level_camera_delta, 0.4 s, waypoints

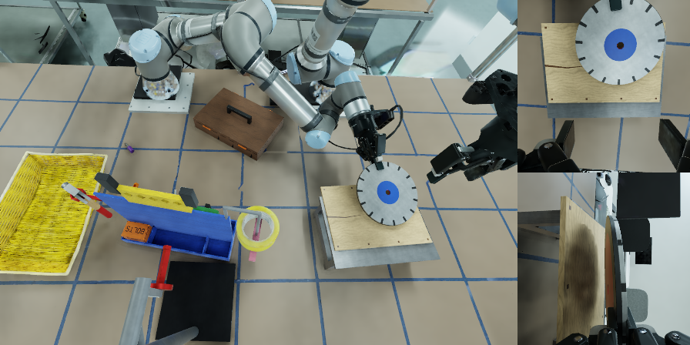R 397 616 374, 25 23 -94, 6 -97 -22, 10. L 398 401 224, 0 100 0, 100 0 9, 76. Camera 813, 5 87 49, 100 -5 0

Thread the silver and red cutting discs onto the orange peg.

R469465464511497501490 L500500500500500500501
